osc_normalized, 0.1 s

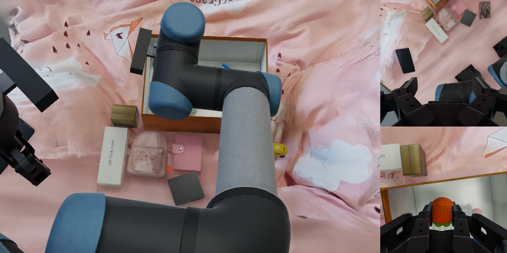R 514 3 103, 1 17 -99, 100 -9 -1, 25. L 242 157 462, 0 0 -100, -65 -76 0, 85. Camera 83 -93 1071, 33 3 -94, 8 -100 0

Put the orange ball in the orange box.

[0.004, -0.008, -0.061, -0.005, -0.002, -0.005, 0.99, 0.000, 0.000, 0.000, 0.000, 0.000, 0.000, -1.00]
